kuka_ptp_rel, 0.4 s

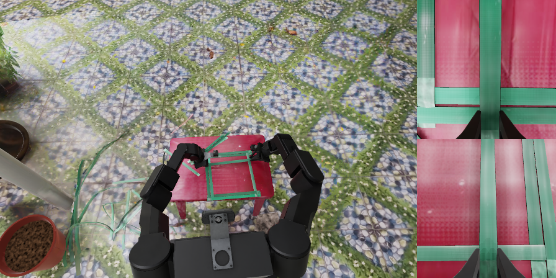R joints -59 32 63 -40 7 75 -26, 519 -243 45, 1 66 -75, 100 0 2, 13. L joints 53 -6 -48 43 26 -64 -53, 520 9 25, 0 -37 -93, -100 0 0, 14. Camera -86 28 1245, 53 -3 -85, -9 -100 -2

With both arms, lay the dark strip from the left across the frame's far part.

R: PTP_REL {A1 -0.15, A2 -0.33, A3 0.67, A4 0.44, A5 0.60, A6 -0.30, A7 -0.80}
R: GRIP(0.0)
L: PTP_REL {A1 0.22, A2 0.25, A3 -0.21, A4 -0.75, A5 -0.85, A6 -0.02, A7 1.04}
L: GRIP(0.0)
